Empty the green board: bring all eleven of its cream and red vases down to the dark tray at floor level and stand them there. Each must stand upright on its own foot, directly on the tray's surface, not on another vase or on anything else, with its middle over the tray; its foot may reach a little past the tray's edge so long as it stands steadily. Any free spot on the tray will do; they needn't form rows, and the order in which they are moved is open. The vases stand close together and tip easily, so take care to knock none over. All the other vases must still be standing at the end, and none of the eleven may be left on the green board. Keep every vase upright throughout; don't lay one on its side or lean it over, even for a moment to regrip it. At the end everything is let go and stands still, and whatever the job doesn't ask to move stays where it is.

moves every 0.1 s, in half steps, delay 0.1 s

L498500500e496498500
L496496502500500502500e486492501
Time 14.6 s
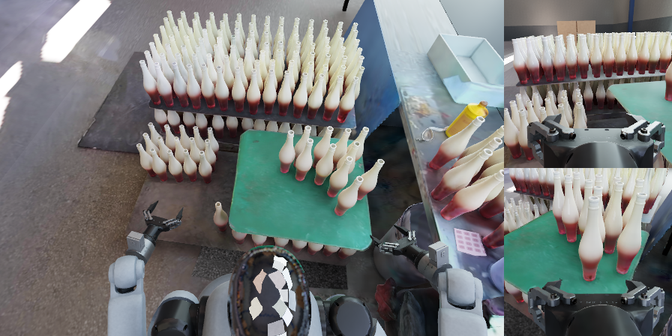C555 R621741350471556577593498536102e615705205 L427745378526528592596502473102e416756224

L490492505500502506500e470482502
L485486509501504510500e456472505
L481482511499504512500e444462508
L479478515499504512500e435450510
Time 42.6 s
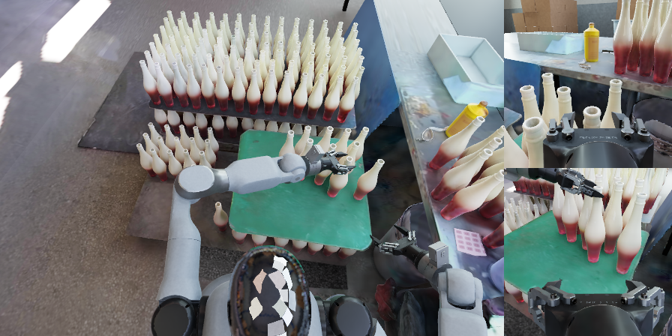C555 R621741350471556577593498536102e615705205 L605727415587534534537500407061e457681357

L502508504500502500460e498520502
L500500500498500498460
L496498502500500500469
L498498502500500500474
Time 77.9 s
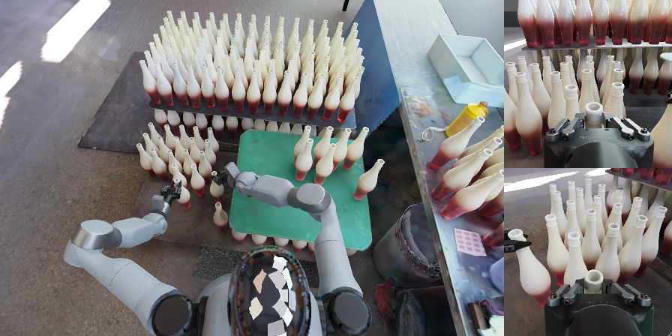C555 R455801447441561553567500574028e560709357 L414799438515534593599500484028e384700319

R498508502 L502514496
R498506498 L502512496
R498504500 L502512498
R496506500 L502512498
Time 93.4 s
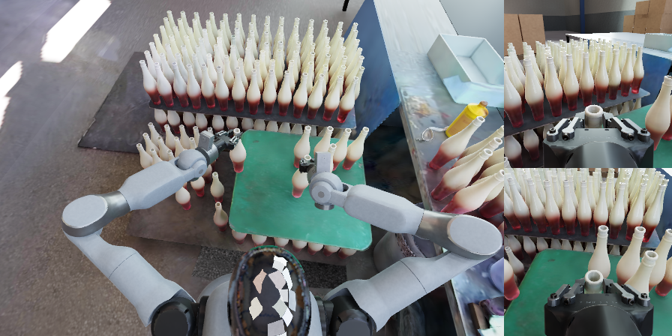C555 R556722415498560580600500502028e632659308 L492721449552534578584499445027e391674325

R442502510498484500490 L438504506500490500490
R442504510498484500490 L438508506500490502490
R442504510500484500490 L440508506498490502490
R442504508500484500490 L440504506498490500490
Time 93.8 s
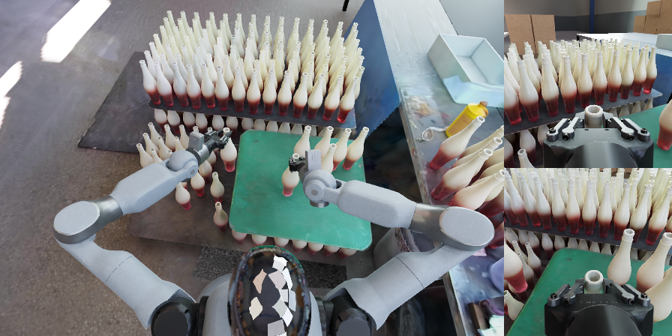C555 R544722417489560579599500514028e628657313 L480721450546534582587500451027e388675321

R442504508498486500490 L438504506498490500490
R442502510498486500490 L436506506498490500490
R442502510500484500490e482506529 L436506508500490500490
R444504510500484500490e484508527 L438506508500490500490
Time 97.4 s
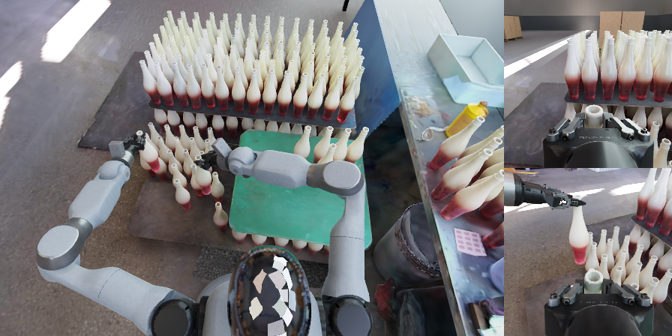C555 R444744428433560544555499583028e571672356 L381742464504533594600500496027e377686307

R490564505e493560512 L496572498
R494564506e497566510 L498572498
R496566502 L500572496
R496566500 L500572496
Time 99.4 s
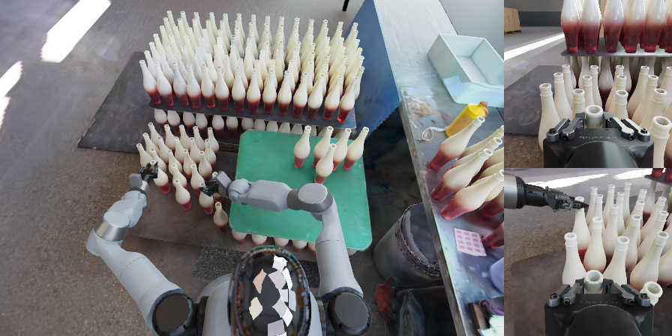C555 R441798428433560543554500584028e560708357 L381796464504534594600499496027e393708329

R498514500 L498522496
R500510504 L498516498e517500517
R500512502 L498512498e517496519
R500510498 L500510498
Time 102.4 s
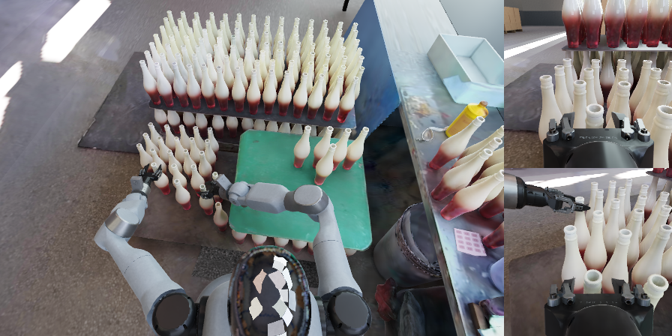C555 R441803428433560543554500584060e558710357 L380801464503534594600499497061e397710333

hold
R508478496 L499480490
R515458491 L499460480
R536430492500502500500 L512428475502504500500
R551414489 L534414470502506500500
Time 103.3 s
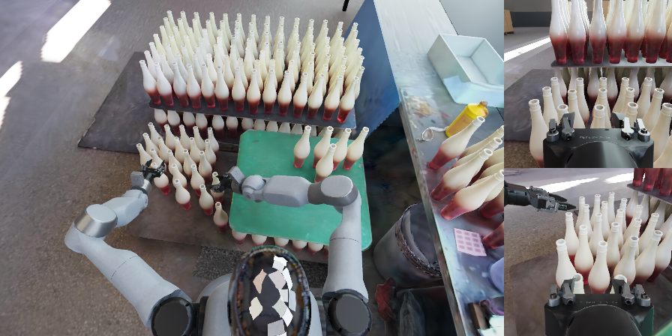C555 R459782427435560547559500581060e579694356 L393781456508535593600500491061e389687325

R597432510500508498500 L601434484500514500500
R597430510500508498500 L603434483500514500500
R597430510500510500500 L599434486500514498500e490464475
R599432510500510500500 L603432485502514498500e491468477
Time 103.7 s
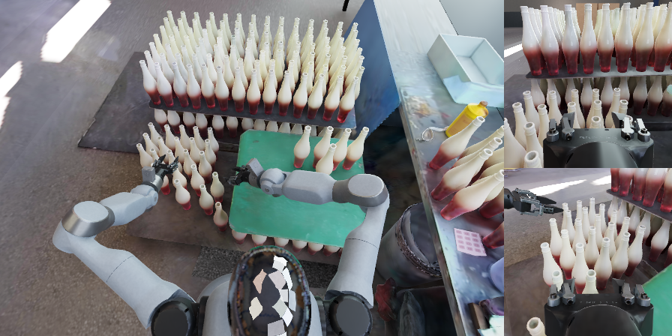C555 R479769429438560551564500577060e596684351 L413768453517535592598500482061e388676322

R599432510500512498500 L601428488502514498500
R599432510500512498500 L607428487502516500500
R599432510502512500500 L603428487502516500500
R599434510502512500500 L603432485500518500500
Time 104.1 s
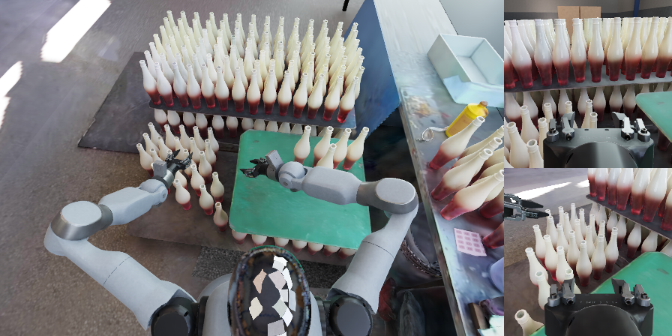C555 R499756432443560556570500571060e610677341 L433755450526535590596499473061e388670318

R601434510500512498500 L603428485502518500500
R599432510500512498500 L605426487502516500500
R601432512500512500500e554490438 L605430485502516500500
R601434510500512500500e550492439 L605426487502518500500e510476497
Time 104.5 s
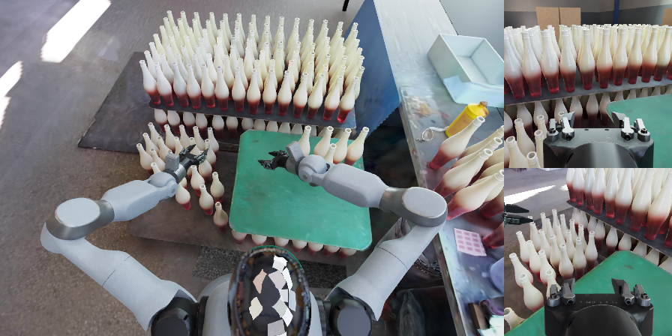C555 R519744434448560561576500565060e622672330 L453743447536535586592499462061e390663318

R599430512502514500500 L601428486502518500500e510478499
R597428512502514500500 L601426488502518498500
R591434510500512500500 L597432486502516498500
R587438511500510500500 L587436488502516500500
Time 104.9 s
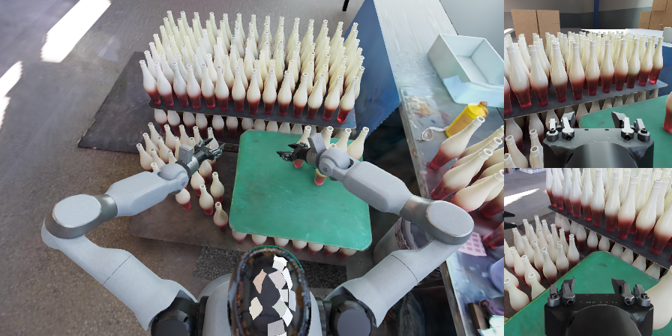C555 R538731435454560565582500557060e630670318 L472730444546535582587499451061e393658318

R573448511500510500500e514474463 L573450489502514500500
R563458510502508500500e508472469 L562456492502510500500
R555470507502506498500 L558468492500510500500
R555476509500508498500 L562468492502510500500
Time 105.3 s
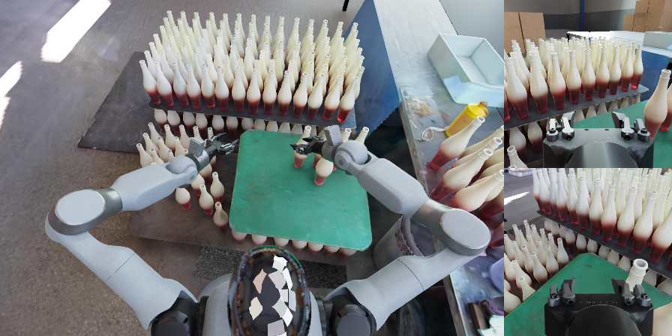C555 R551722437457560568585501553060e633667311 L486721442553535577583499444061e397654320

R553482507498508498500 L558476494502510500500
R553486507500508500500 L558480492502510500500
R557490506500508500500e503480478 L560488492500510500500
R556494504500506498500e501476480 L562492492500510500500
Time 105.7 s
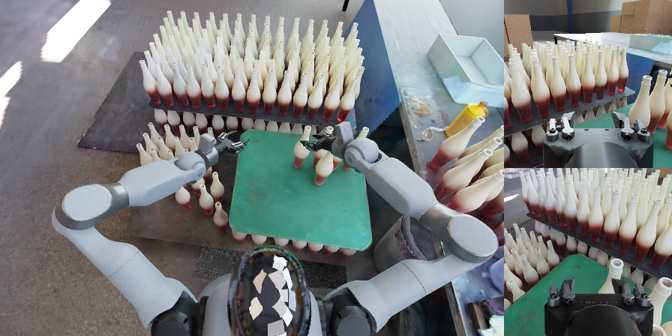C555 R559719438460559570587500549060e635667308 L497717440558534574579500439061e400651322

R557490508502506498500 L562494492500510500500
R555492511500508500500 L562496492500510500500
R557496508500508500500 L562496492500510500500e520508525
R557498506500506498500 L562498492502510500500e520508525
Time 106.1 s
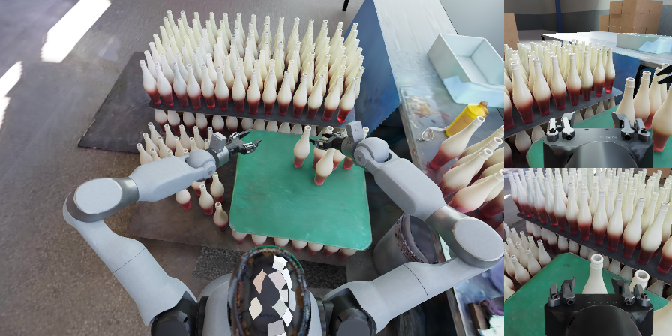C555 R571718439464559572589500545060e636664304 L510717438563535569574499433061e406650327

R556502504498506500500e501484484 L562496492502510500500
R556500504498508500500e497478486 L562496492500510500500
R559496508502508498500 L560494492500510498500
R555494509502506500500 L560496492502510500500
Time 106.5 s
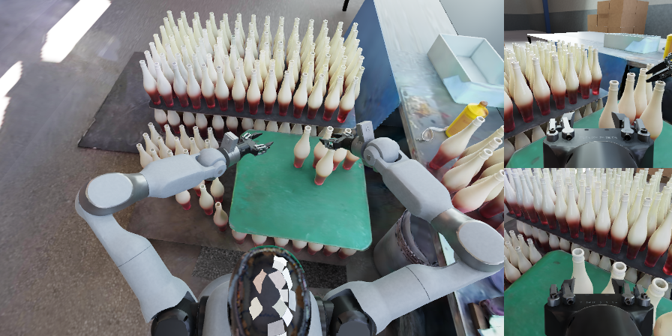C555 R581719440467560573591500541060e637663301 L523717436568535565569499428061e411651332

R557498508500506500500 L562498492502508500500
R557496508500508500500e499486490 L564496492500508500500
R556498504500508498500e497482490 L562496492500508498500
R555496507500506498500 L560494494502510498500
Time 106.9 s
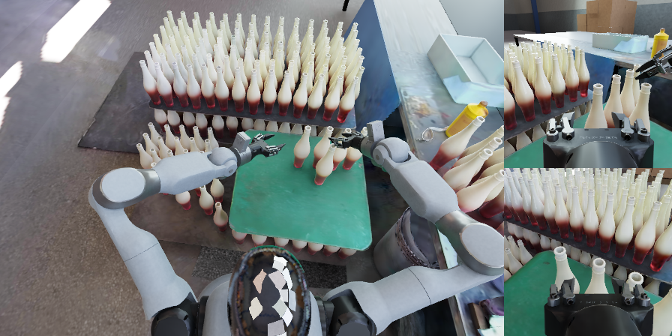C555 R590718441469560574593501538060e637663299 L533717434571535561565500424061e417651336

R555496509500506500500 L560496492500510500500
R559496508500506500500 L560496494500508500500
R558500504500506500500 L562494492502508500500
R556500504500506500500e496486494 L562496492500508500500
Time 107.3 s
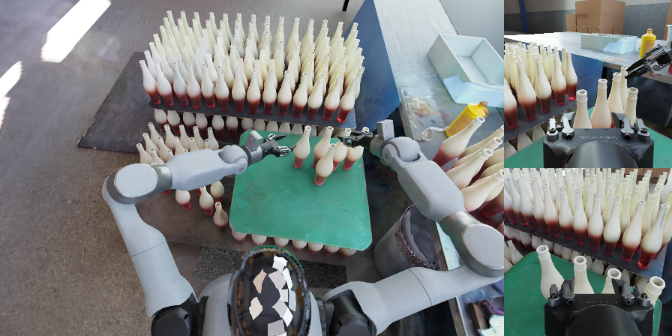C555 R599718442472560575594500535060e637662298 L545717433575535556560499420061e423652340

R556500504500506498500e494482496 L562494492500508498500e529516522
R559496506500506498500 L560494492502508498500e527520522
R557494508500506500500 L560498492500506500500
R557496508500506500500 L562498492500506500500
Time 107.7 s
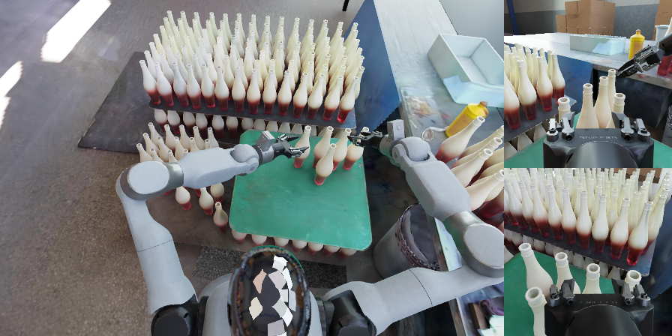C555 R611718443475560576595501531060e637660297 L558717430578535551555499417061e431654344

R557502506500506498500 L562494494502506498500
R554504505e494488502 L558496494500506498500e527526520
R536502502e492482503 L538494496e511526515
R534498502500504500500 L530494498502502500500
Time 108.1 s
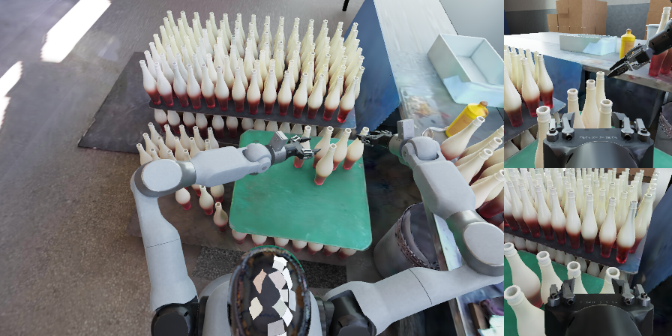C555 R620718444477560577596500529060e637660297 L570717429581535548551499414061e437657347

R530496504 L532496498502504500500
R530496504500504500500 L536496496
R526500502 L526496498e507524512
R520502503 L520496499e501526512
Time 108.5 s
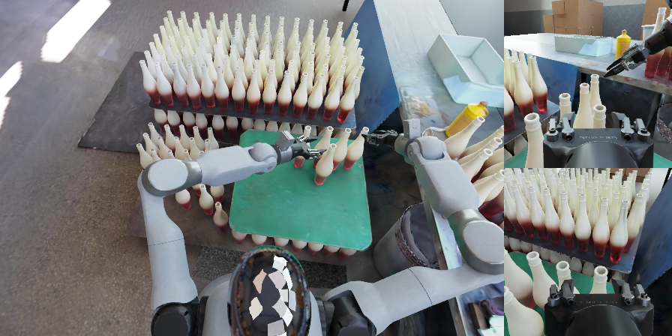C555 R625718445478560577596501527060e636659298 L576717428581535547550500413061e441659349

R518502501e490484505 L518496499500502498500
R516502501e490482505 L514496501
R514498501 L512496499
R512496501 L512496499e499520508
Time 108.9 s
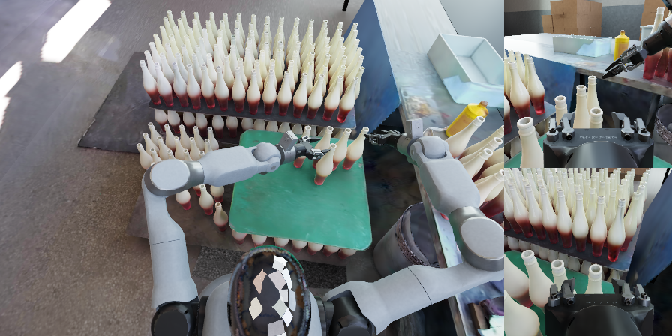C555 R628719445479560577596501526060e635657299 L579717427582534546549499413061e441662351

R510496501 L512496499e497524508
R512498501502502500500 L510496499
R510498501 L506496502500502500500
R506500500e492486504 L504496502
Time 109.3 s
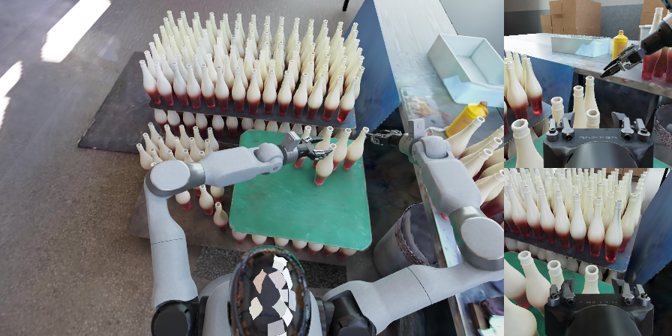C555 R629718445479560577597500526060e635657299 L581717427582535545549499413061e441665352

Re490486505 L502496502
L502496500e498510502
L504496500
L500498502
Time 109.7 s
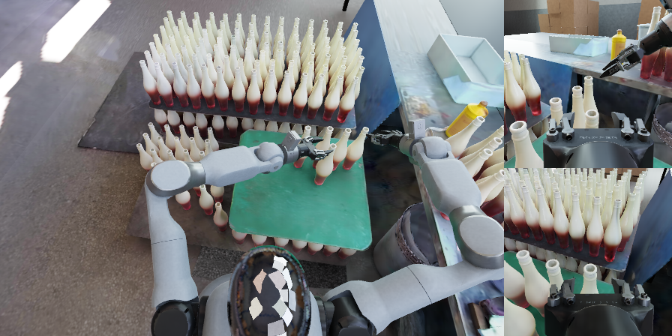C555 R630718445479560577597500525060e634655299 L581717427582535544548500412061e442666352

L498498504
L498498504
L498498504
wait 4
R495514514 L512512507
R490526529 L525526512
R486540537 L533538514
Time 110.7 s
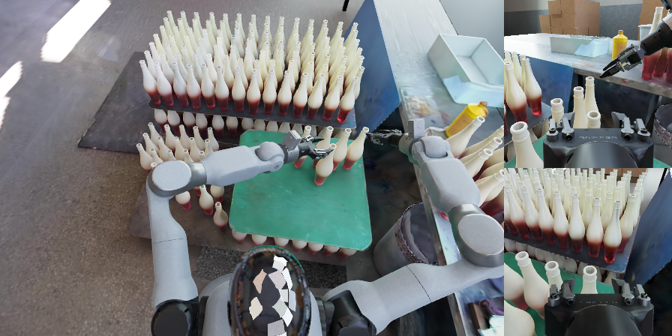C555 R629719447479559578597500526060e633655301 L583718428582535545548500412061e443668353

R486542539 L533540518e531546518
R488544537 L533540518e529552516
R488542537 L533536516
R492536529 L527528512
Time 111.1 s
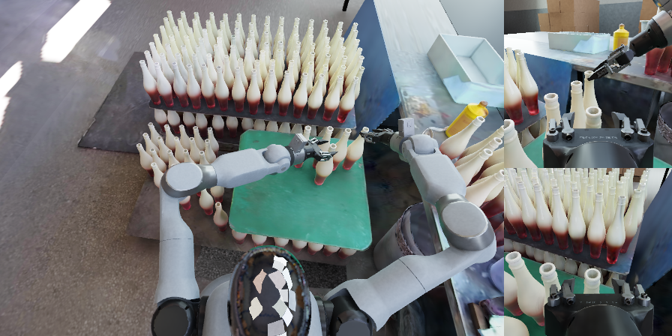C555 R627726455479559578597500526060e630657309 L589726431582535545548500412061e449675356

R493528522 L521520511
R497516512498500500460 L510512507500500500460e508524505
R498506504500500500460 L504506502500500500460e500518504
R500502500500500500460 L502500500500500498460
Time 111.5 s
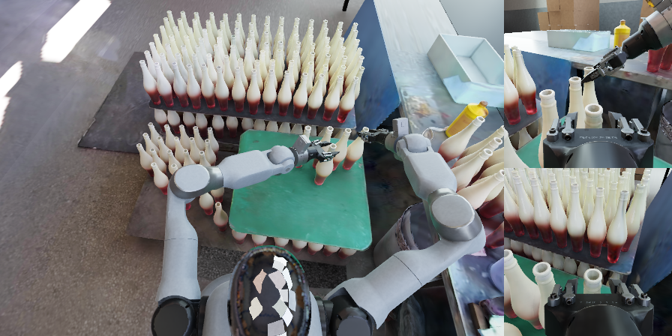C555 R626730458479560577597500526041e628659315 L593729433582535545548500412042e453680357

R498502500500500500469 L500498500500500498469
R498502498500500500473 L500498500500500500474
R498502498500500500473 L500498500500500500474
R498502498500500500473 L502498498500500500474
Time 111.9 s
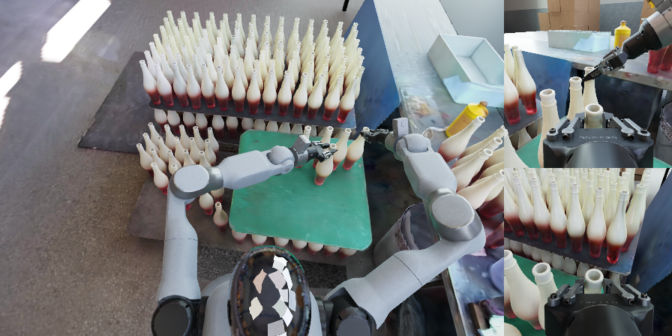C555 R626730459480560577597500526028e628659315 L592729433582534545548499412028e453681357

R500494500 L502490498
R500484500 L502480498
R500462500 L502458500
R500440502 L502436500e490490497
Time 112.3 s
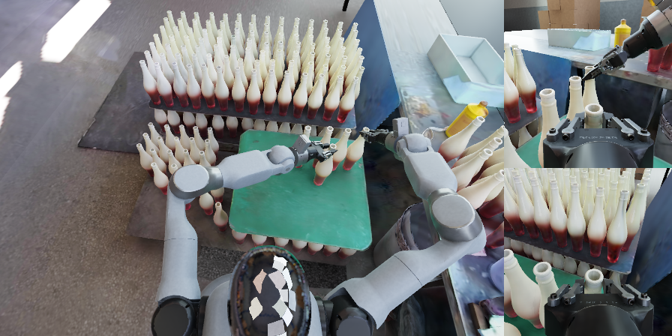C555 R626730458480561577597500526028e628658314 L592729433582536545548499412028e453680357

R500450506 L504444502e490496499
R500474504 L504468502
R500494502 L504490498
R498494500 L504490500
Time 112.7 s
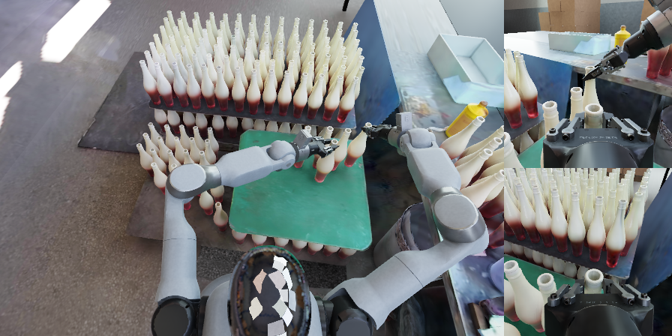C555 R626723458480560577597500526028e627656313 L592722433582535545548499412028e451679357

R500494500 L504490500
R500494500 L504490500
R500494502 L504490500
R500494502 L504490500
R500494502 L504490500
R500494502 L502490500
R500494502 L502494500
R498496502 L500496500
R498496500
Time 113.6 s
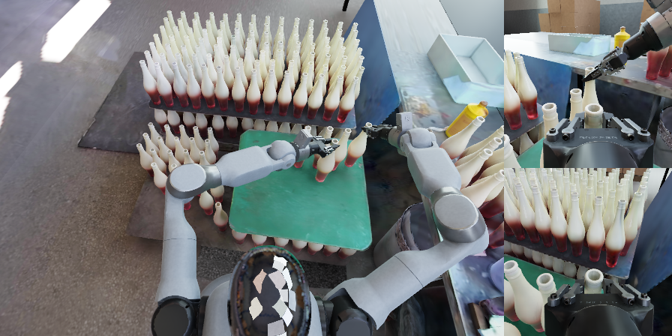C555 R626723458480560577597499526028e628656313 L593722433582535545548499412028e451679357

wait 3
R503498486 L486498499
R506498474500498502490 L472498500500498500490
R513500457500496500490 L456500503500494500490
R517502445500496500490 L448502501
R506500441500494502490 L444504498500496500490e445510493
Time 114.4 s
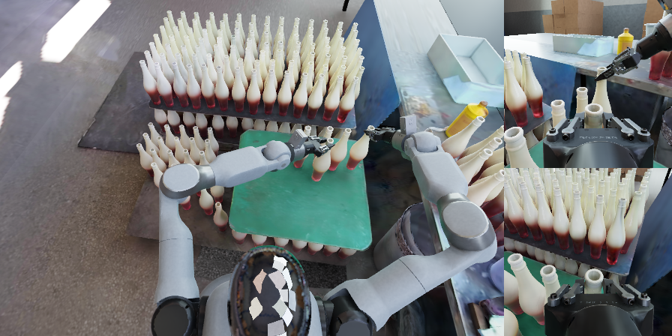C555 R628723452478560577596500527028e631656307 L586721434581534547550499413028e446678356

R494498442500494502490 L442504500500494502490e445512491
R477496445500494500490 L446504497498494500490
R465496448500494500490 L448502495498494500490
R449496457500492502490 L446504497500494500490
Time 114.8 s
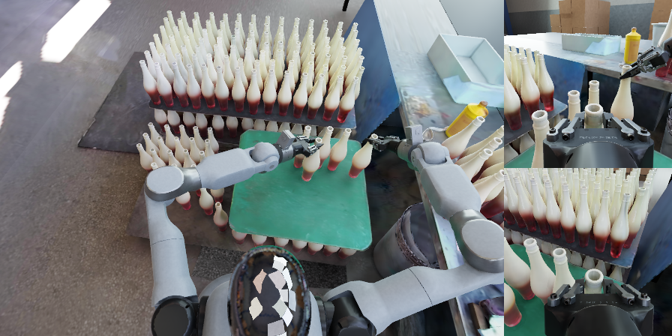C555 R627723441476560576595500531028e636657296 L574721434579535550554499416028e435679354

R446498465500492502490 L444502498500494500490
R442500472500492500490 L444504500500492500490
R440500474500492500490 L442504500500492502490
R438500478500492500490 L444504498500494500490
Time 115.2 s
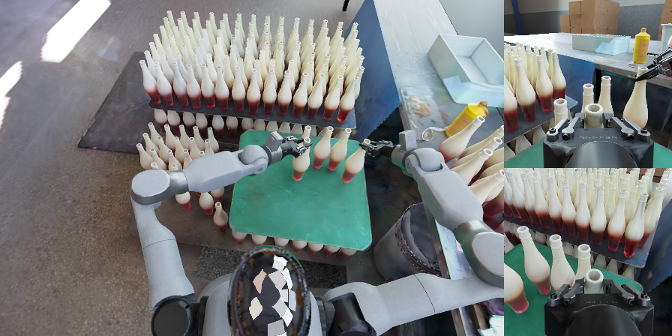C555 R616722434472560575594500535028e638658290 L563721435577534555558499419028e426679351

R439502480500492500490 L444504498500492500490
R439502482500492500490 L442506500498492502490
R437502482500492500490 L444506498498492502490
R431500482500490500490 L438504500500490500490
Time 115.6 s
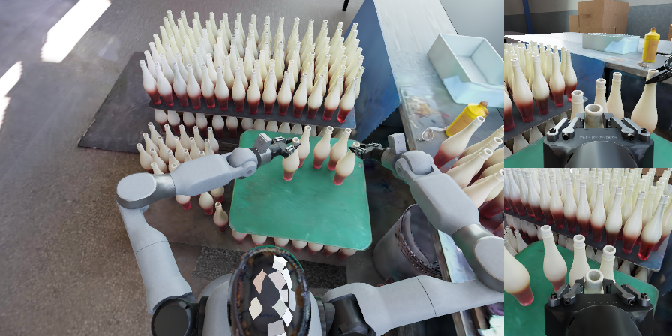C555 R605723431468560573592500540028e638657288 L551721435573534559563499422028e417679347

R423498483500488500490 L432506498500490500490
R421498483500488500490 L430506498500490502490
R441498488500492500490 L452504499500494502490
R441498488500492502490 L452504499500494500490
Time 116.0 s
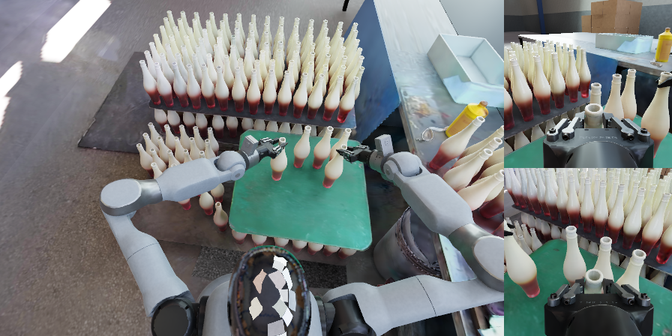C555 R591723427463561571589500546028e637656288 L538721436569534564568499427028e408679342

R433500486502490500490 L442504498498492500490
R421500483502488500490 L426506503498488502490
R441500488500492502490 L450504499500492502490
R441498488500490502490 L452506497500492502490
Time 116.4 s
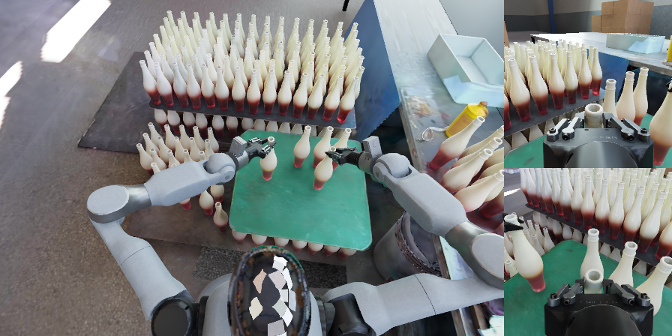C555 R581723425460560569586500551028e636655289 L527720436565534568572499431028e402679337

R433500488502490500490 L442506498500490500490
R421500483502488500490 L428504503500488500490
R441500486500490500490 L452504499500492502490
R443500488500490502490 L452504499500492502490
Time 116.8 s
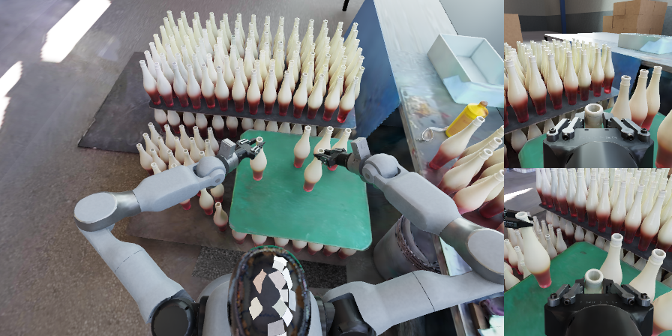C555 R567723422455560566583500556028e634652292 L514721437560534572577499436028e395679331

R433500486500490502490 L442504498498490500490
R421500481500488500490 L424506503498488500490
R443500488502490500490 L450506499500492502490
R443500488502490502490 L452506497500492502490
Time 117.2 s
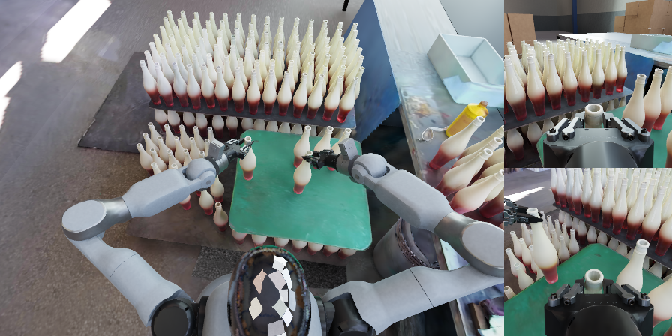C555 R555723419451561563579500562028e632649296 L503721437555534576581499442028e390680325

R433502486500490500490 L444506496498490502490
R419500481500486500490 L426504503498486502490
R443500488502490500490e493502520 L450504499500492500490
R451502487500492502490e497506518 L458506499500494500490
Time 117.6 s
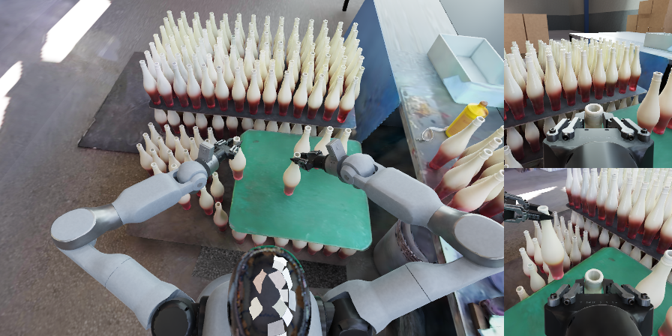C555 R543722417447560559574500567028e629647300 L491721437549534580585500448028e385681319

R445502485500492502490 L454506497500492500490
R435504482500490500490 L442506500498490502490
R435500484500488500490 L442504500498490502490
R431500484500488502490 L436502500500488500490
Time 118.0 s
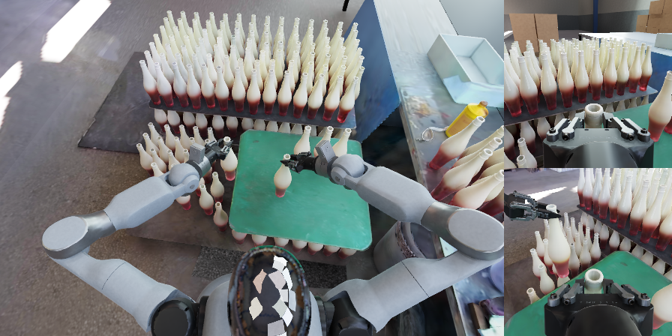C555 R533723414443561556570500571028e626646304 L481721437544534583588499453028e381682313

R425500483500488502490 L432504500500488500490
R423502481500488500490 L428506501500488502490
R443500486500490500490e488504525 L450504499500492502490
R445500487500490502490e490506527 L452506499498492500490
